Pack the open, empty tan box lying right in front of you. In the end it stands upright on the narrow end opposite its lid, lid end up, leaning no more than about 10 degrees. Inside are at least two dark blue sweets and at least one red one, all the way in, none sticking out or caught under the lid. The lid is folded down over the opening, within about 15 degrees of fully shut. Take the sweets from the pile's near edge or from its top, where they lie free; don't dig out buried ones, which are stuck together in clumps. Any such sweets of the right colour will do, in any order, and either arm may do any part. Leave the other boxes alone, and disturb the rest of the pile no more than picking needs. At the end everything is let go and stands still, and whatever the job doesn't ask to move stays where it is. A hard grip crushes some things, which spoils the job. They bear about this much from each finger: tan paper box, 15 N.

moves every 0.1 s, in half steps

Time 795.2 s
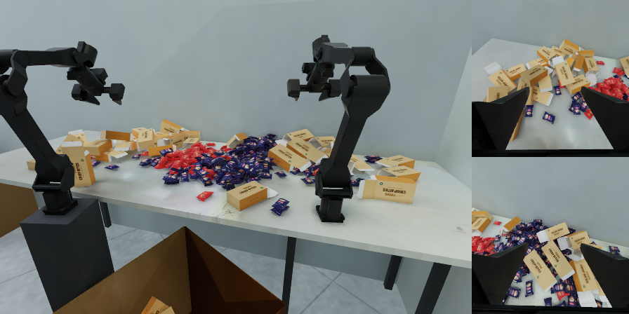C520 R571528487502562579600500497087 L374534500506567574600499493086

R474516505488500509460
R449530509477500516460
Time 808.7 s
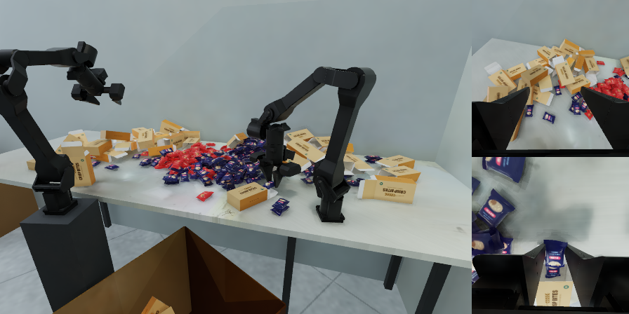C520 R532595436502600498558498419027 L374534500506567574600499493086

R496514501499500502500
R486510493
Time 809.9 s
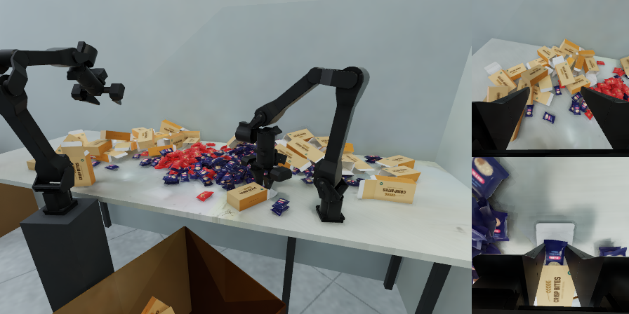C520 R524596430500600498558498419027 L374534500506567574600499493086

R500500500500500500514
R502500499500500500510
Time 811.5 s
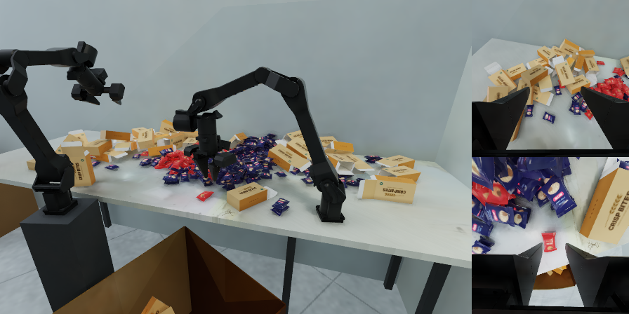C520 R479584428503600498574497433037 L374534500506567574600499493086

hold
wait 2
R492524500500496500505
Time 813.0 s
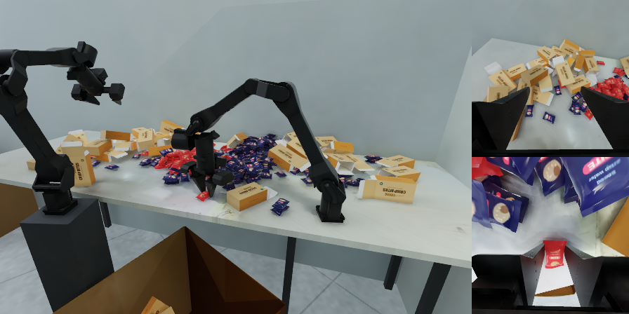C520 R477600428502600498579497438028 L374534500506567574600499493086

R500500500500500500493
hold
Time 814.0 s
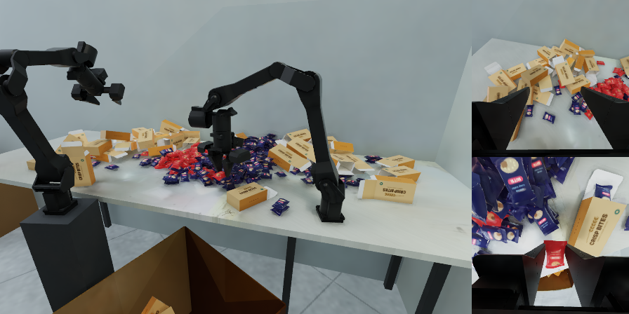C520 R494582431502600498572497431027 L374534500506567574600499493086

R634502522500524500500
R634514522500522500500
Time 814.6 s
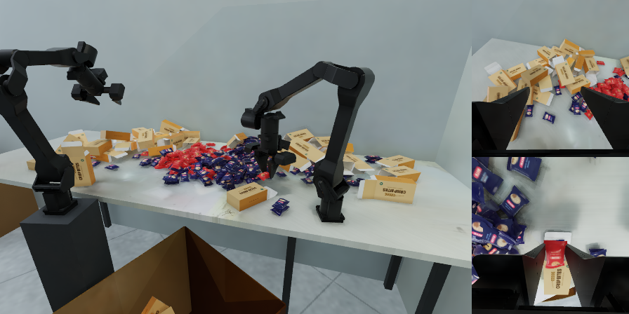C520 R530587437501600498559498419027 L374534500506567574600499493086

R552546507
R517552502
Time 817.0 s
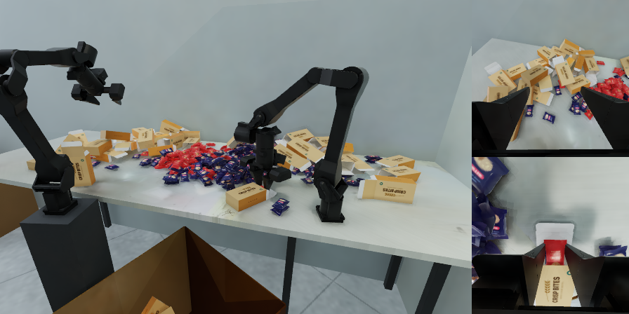C520 R523596430501600498559498419030 L374534500506567574600499493086

R501500502500500500510
R502476501500500500505
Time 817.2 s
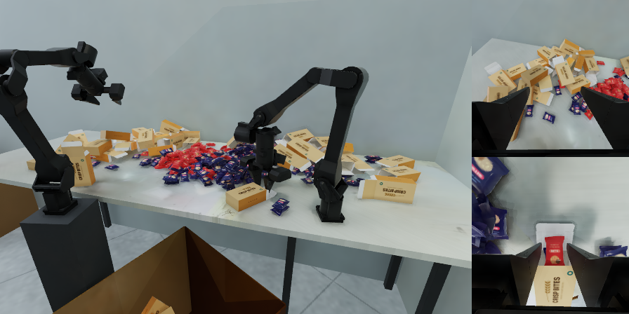C520 R523596430500600499559499419037 L374534500506567574600499493086

R503452503
R479444483485500521500
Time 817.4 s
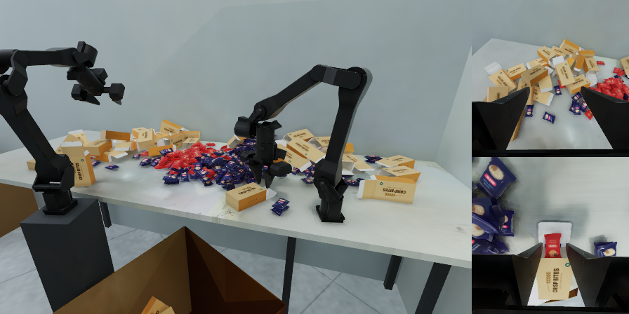C520 R523590430499600497559498419038 L374534500506567574600499493086

R453448463471500539500
R443460455468500544500
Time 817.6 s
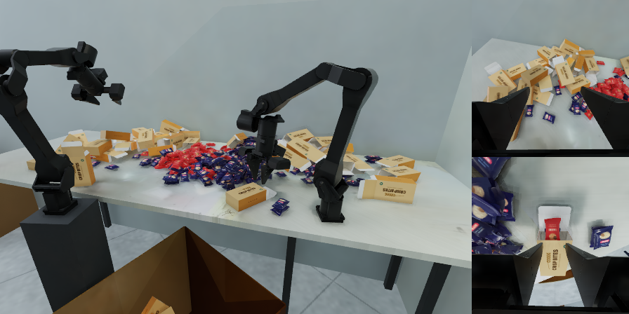C520 R518586426484598486559498419037 L374534500506567574600499493086

R452474459472500536500
R473488478485500521500
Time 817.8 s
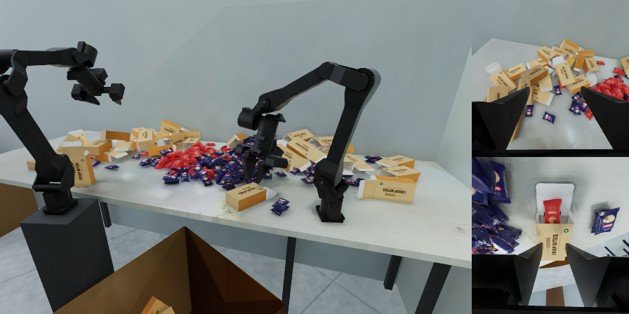C520 R513583422474594478559498419037 L374534500506567574600499493086

R491498490494500508500
hold
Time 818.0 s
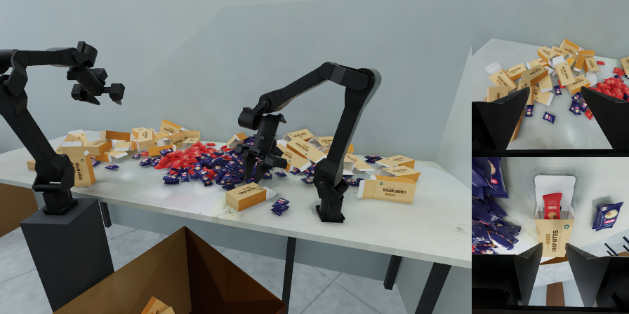C520 R513583422472593477559498419037 L374534500506567574600499493086

hold
hold
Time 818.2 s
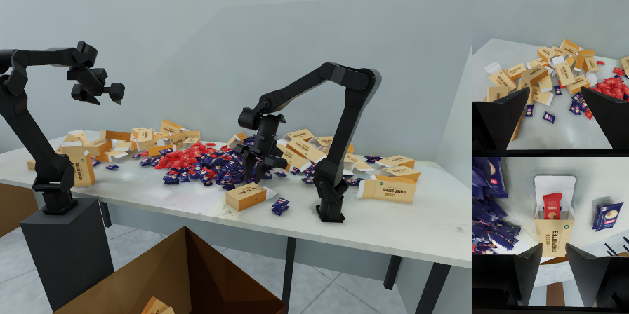C520 R513583422472593478559498419037 L374534500506567574600499493086

hold
R500504500500500500540
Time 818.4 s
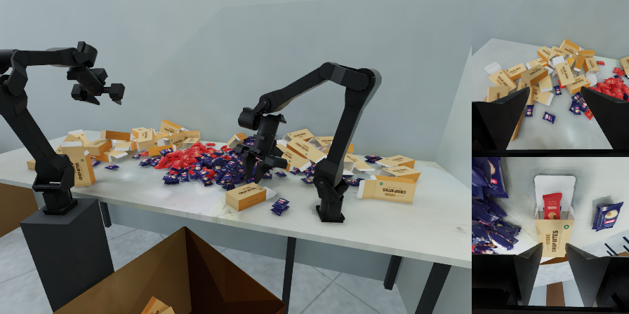C520 R513583422472593478559498419044 L374534500506567574600499493086

R498508499500500500540
R497510497500500500527
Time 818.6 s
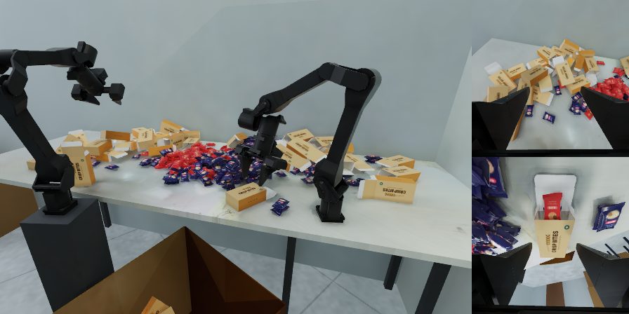C520 R513584422472593478559498419076 L374534500506567574600499493086

R495512497498502499505
R497512497
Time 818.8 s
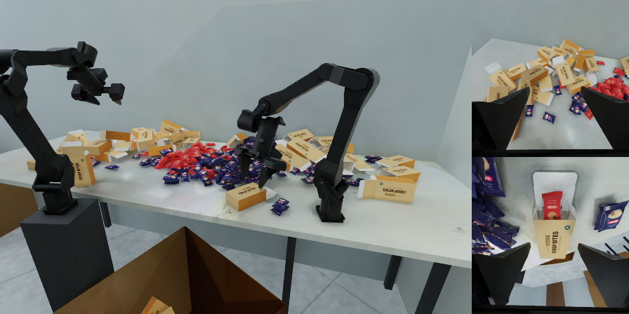C520 R512585421472593477559498419079 L374534500506567574600499493086

R497512497
R495522495
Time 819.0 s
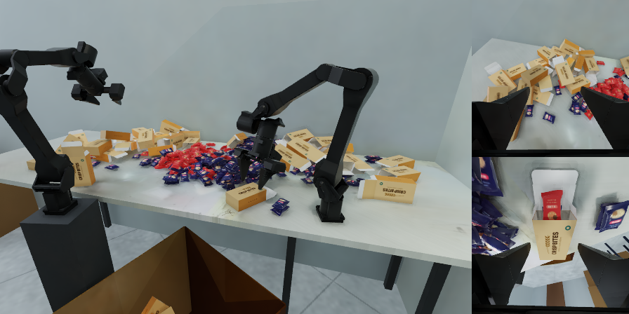C520 R512587421472593477558497419079 L374534500506567574600499493086

R490534492
R490538492
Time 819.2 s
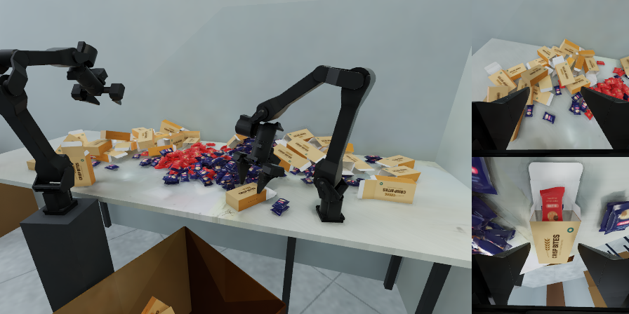C520 R511590420472593477559497419079 L374534500506567574600499493086

R489538490
R490534492
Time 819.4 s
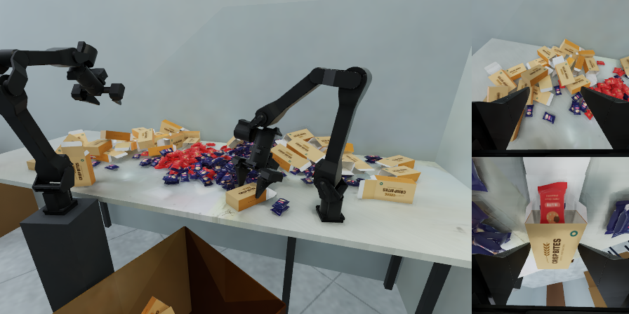C520 R510594419472593477558497419079 L374534500506567574600499493086

R492532494
R495518497
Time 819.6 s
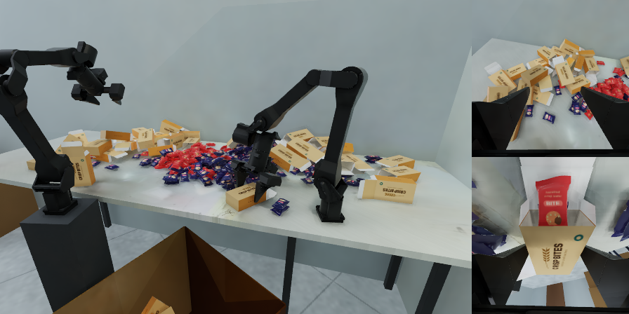C520 R509596419472593477558497419079 L374534500506567574600499493086

R498506499
hold
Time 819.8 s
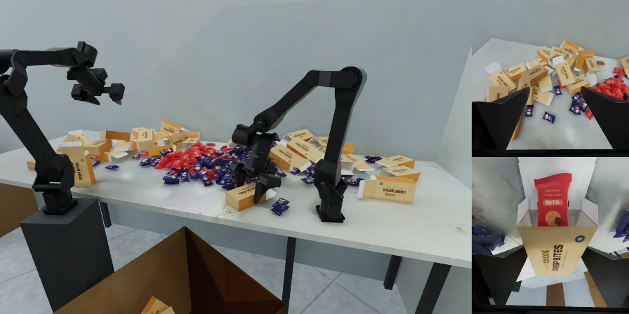C520 R509597419472593477558497419079 L374534500506567574600499493086

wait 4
R502500499500500500485
R500500500500500500485
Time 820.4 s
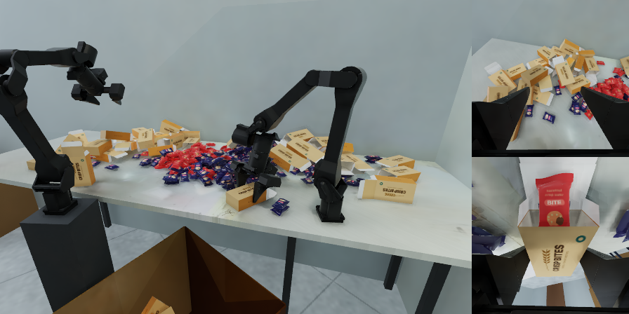C520 R509597419472593477558497419066 L374534500506567574600499493086

hold
hold
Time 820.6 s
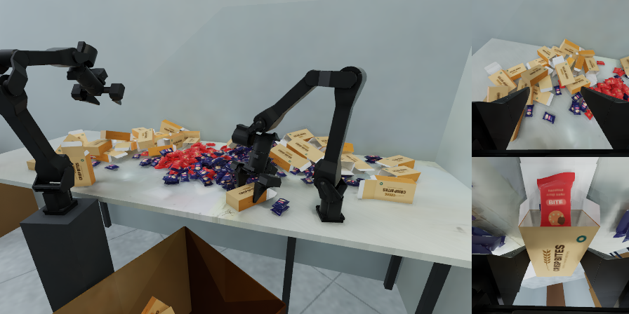C520 R509597419472593477558497419066 L374534500506567574600499493086

hold
hold
R501478502513490486500 L500502500500500500460
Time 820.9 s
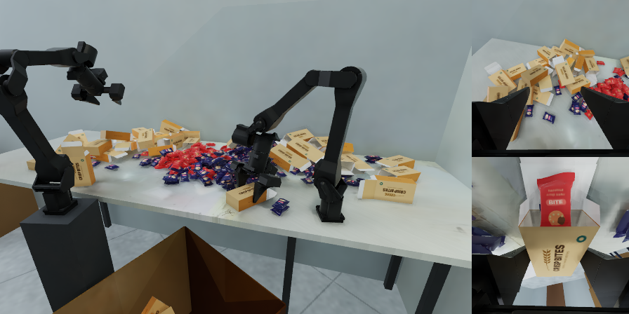C520 R508596419473594478559497419066 L374534500506567574600499493079

R499456502524480473500 L500502500500500500460
R493450504532464473500 L500500500500500500460
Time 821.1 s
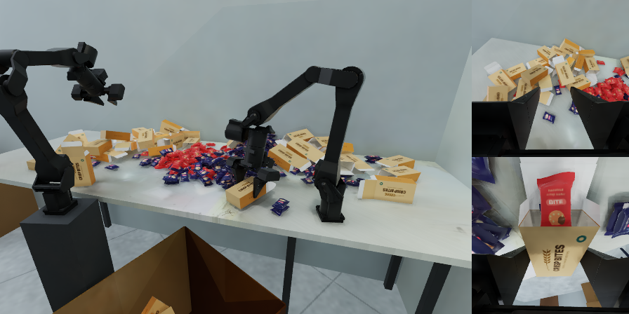C520 R508592419485598485566498425066 L374535500506567574600499493040

R490458503531452477500 L500498500500500500465
R488466503530444482500 L500498500500500500487
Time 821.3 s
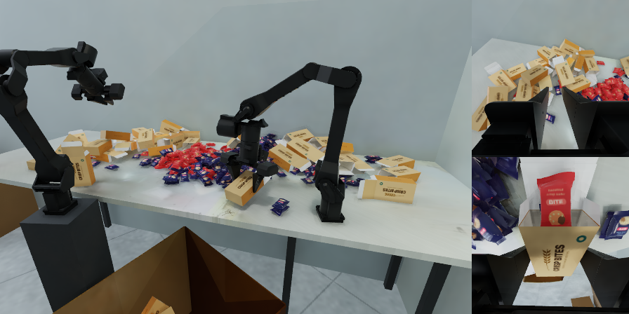C520 R507588419494600493578500438066 L374534500506567574600499493016

R490472503529442484500 L500502500500500500494
R486476504528442488500 L534506497499514502506
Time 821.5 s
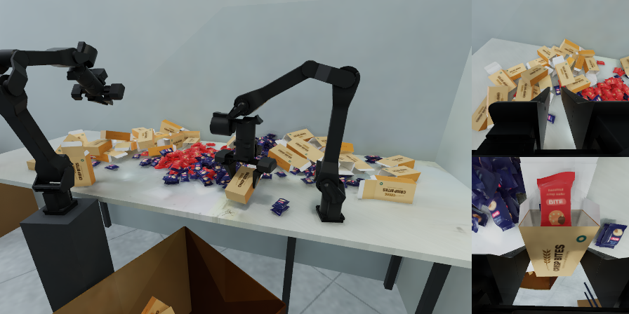C520 R506585419499600502589502455066 L375535500506567574600499492017

R484476502526440489500 L568516492497526503500
R482478503527440491500 L608524486495542503500
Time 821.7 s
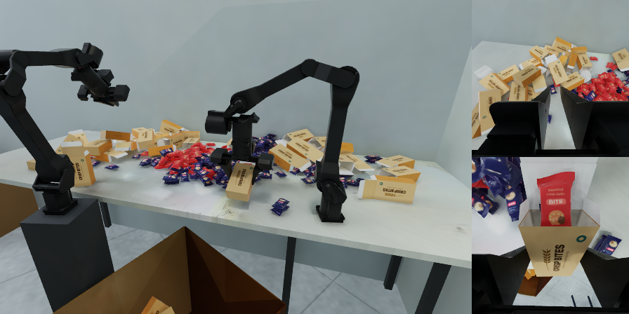C520 R504583420501599511597502475066 L383536499513568572598500482016

R480480503528440495500 L628530483493550504500
R478482504529440499500 L637530470493554504500
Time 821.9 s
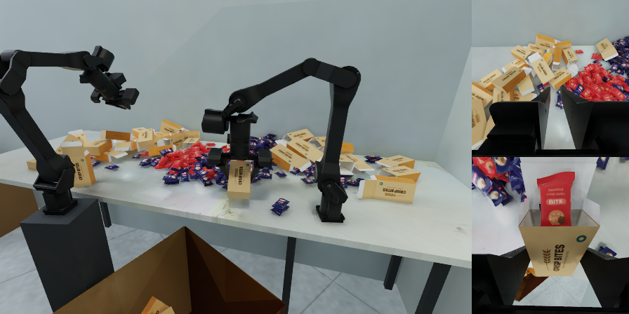C520 R502581420499598520600502496066 L396539497525570567593500464016

R478482502530442502500 L634532458493554506500
R475486500530442504500 L631532447493554506500
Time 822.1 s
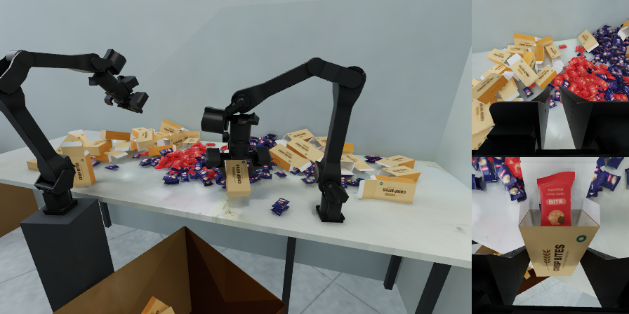C520 R500580420493595529599502516066 L409542492536572559585501447016

R473490501529442507500 L627532439495554505500
R471490501530442511500 L619532427495552505500
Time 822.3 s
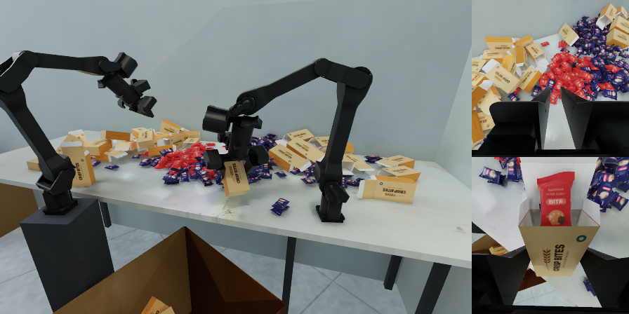C520 R497579420483592536593503536066 L422545486545574550574501433016

R473492501528440511500 L613532418495552505500
R469494502529442515500 L606530410495552505500
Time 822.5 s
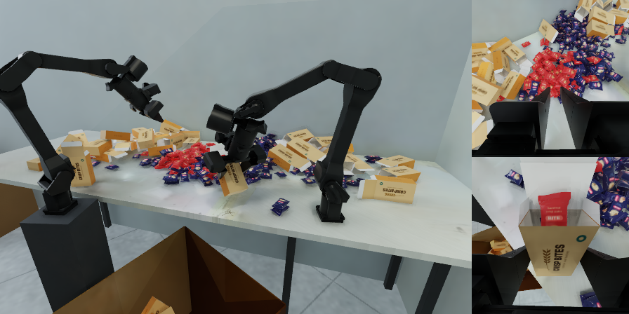C520 R494578421471587540583503555066 L433549477552576540560501420016

R468494502527444518500 L601530405497554505500
R465496501527446524500 L591530397498552507500
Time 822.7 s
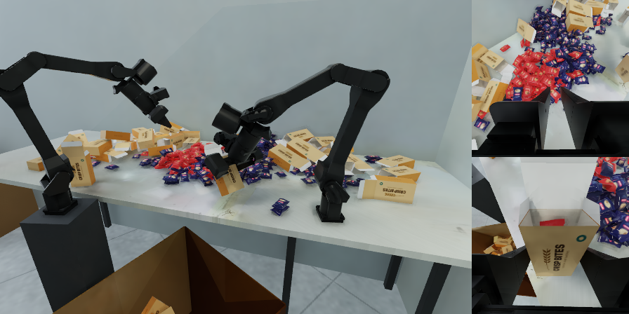C520 R491578421457581540571502570066 L443551468557577529544501410016

R463498500528446526500 L584530387498552507500
R460502498527448530500 L572530382497552505500
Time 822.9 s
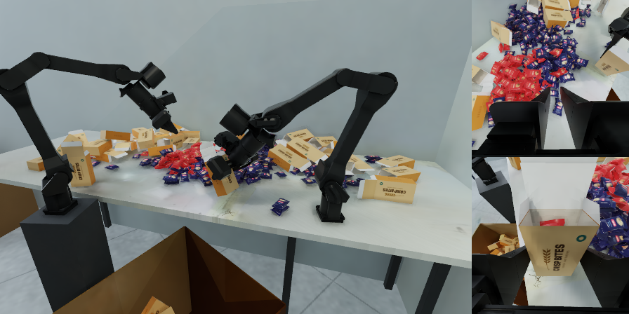C520 R487578421442572538556501583066 L451554456559578518528501404016

R458502499524450535500 L567530377497552505500
R458510499521456542500 L554528378497550505500
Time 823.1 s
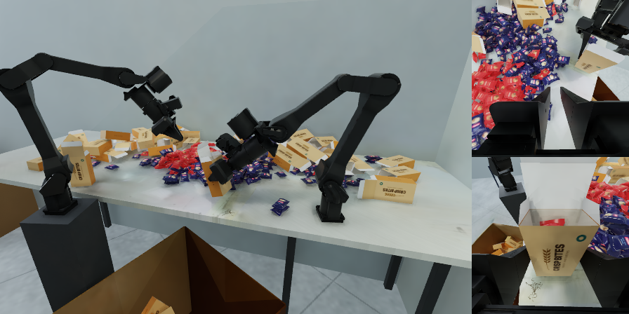C520 R483578421427561532541502591066 L457557444560580506510500400016

R462518498522460546500 L544528379497548505500
R475526498519476540500 L532522401499538504500
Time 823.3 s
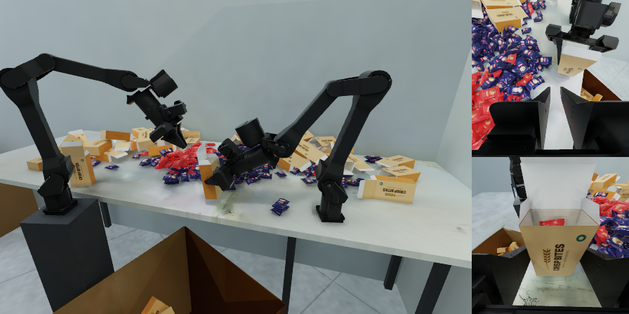C520 R479580421415547526530500596066 L461560432559580496494499400016

R483526498514488536500 L525518421499530502500
R493516498505496519500 L514510461501516502500
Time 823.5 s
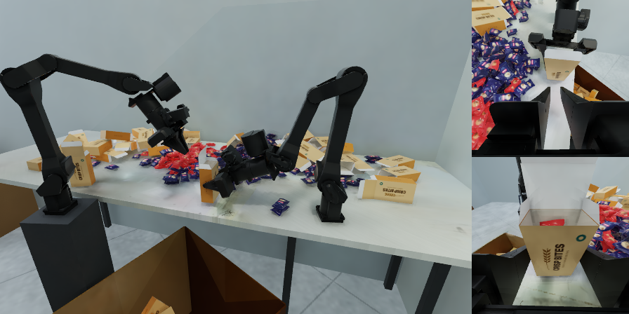C520 R478582421410535525527500596066 L463562426558581490485499401016

R498504501502500506500 L505502486
R502506499
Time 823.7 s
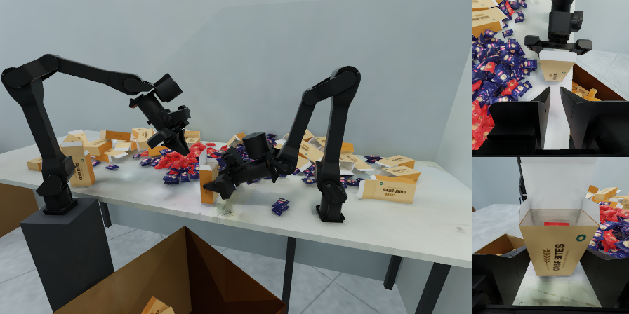C520 R478583421410536525527500596066 L463562425557581489483499401016

R499498498
hold
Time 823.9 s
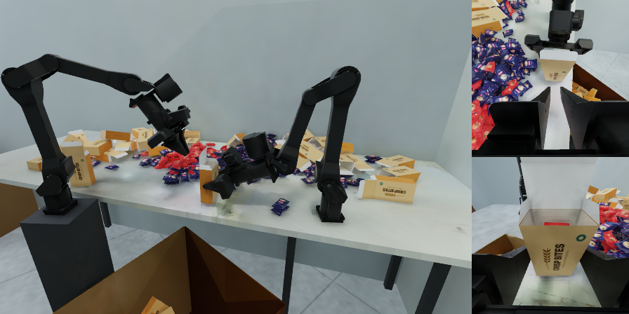C520 R478583421410535525527500596066 L463562425557581490484499401016

hold
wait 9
R501504502
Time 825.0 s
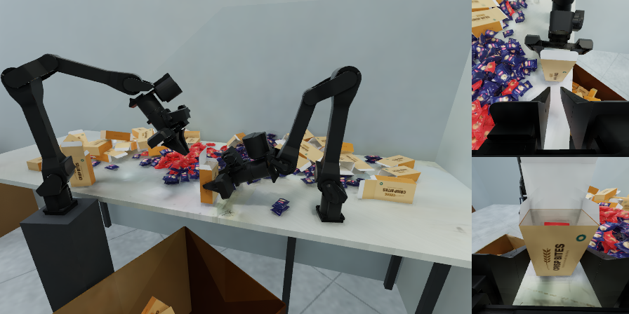C520 R478583420410535525526500596066 L463562425557581490484499401016

R500508500499500502500
R499510502
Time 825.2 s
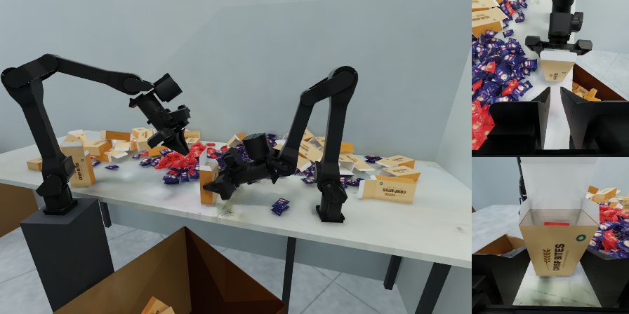C520 R478584421410535525527501596066 L463562425557581490484499401016

R500510500
R500506500
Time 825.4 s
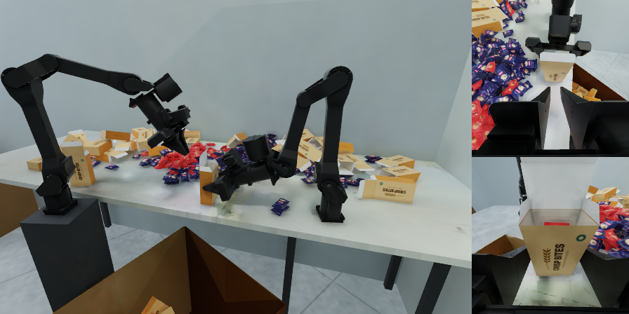C520 R478585421409534525527501596066 L463562425557581490484499401016

R502506499
R500508500
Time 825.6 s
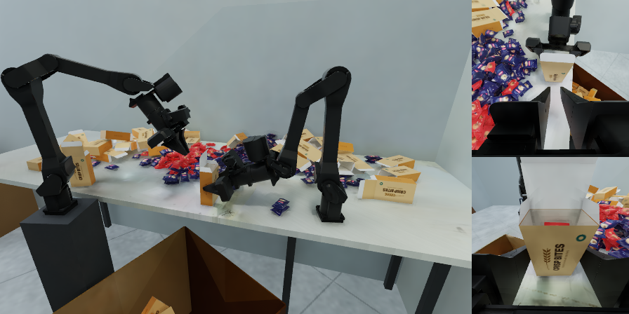C520 R478585421409534525527501596066 L463562425557581490484499401016

R500510500
R499510498
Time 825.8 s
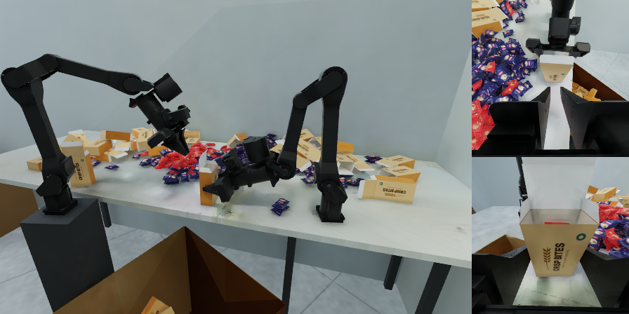C520 R478585421409533525527501596066 L463562425557581490484499401016

R500500500
R500500500
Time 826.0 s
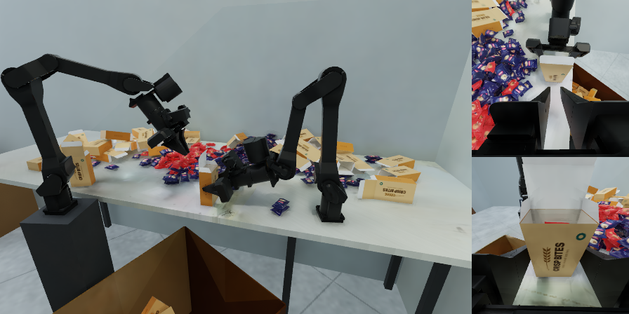C520 R477585421409534525527501596066 L463562425557581490484499401016

hold
R502500499
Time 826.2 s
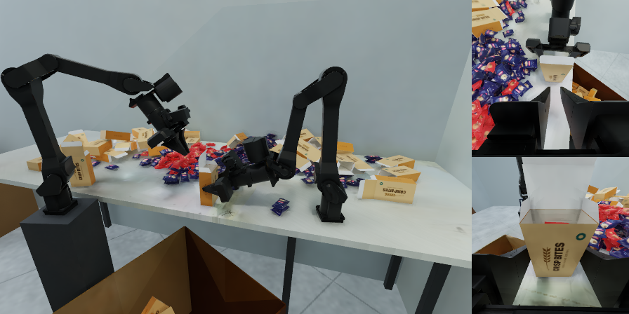C520 R477585421409534525527501596066 L463562425557581490484499401016

R502498499
hold
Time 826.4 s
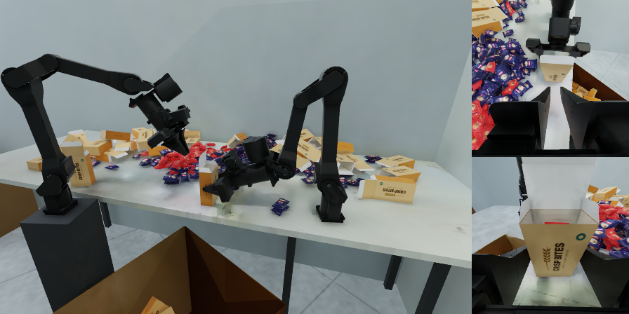C520 R478586421409534525527501596066 L463562425557581490484499401016

hold
hold
L528504495
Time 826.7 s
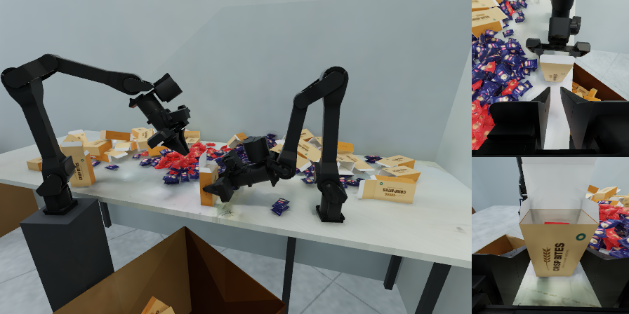C520 R478586421409534525527501596066 L464562425557581490483499401016

L553510488
L568512482499502498500
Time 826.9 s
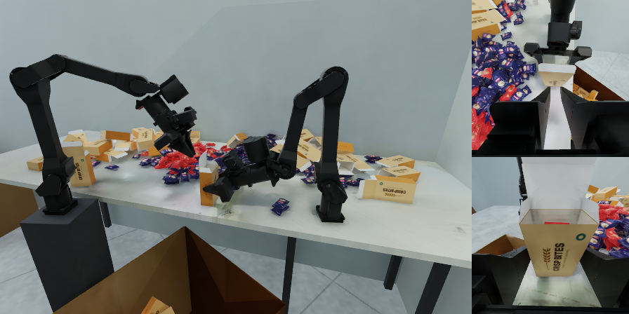C520 R478586421409534525527501596066 L470563423557581489483499401016

L570510483
L560518486
